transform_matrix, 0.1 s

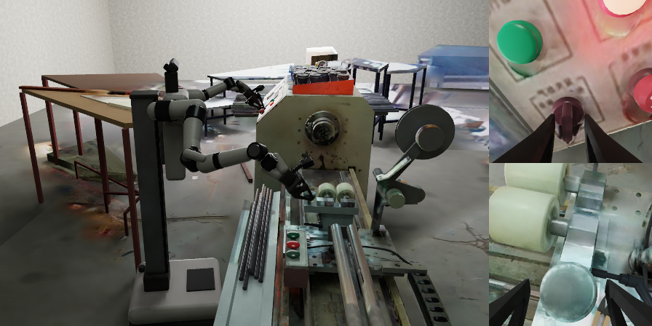R 541 -577 252, 76 2 -64, 1 -100 -1, 65. L 530 547 332, 68 -16 -71, -50 -82 -29, 25. Base. Camera 139 -2022 915, 10 93 -34, 99 -11 0
right matrix: 0.644 0.013 0.765 0.541 -0.001 -1.000 0.018 -0.577 0.765 -0.012 -0.644 0.252; gripper: 0.065
left matrix: 0.536 -0.497 0.683 0.530 -0.556 -0.816 -0.158 0.547 0.636 -0.294 -0.713 0.332; gripper: 0.025
base: 0.000 0.000 0.000

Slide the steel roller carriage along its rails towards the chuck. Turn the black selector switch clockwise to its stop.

right matrix: 0.644 0.013 0.765 0.541 -0.001 -1.000 0.018 -0.577 0.765 -0.013 -0.644 0.252; gripper: 0.045
left matrix: 0.535 -0.492 0.687 0.531 -0.556 -0.817 -0.152 0.549 0.636 -0.301 -0.711 0.333; gripper: 0.005
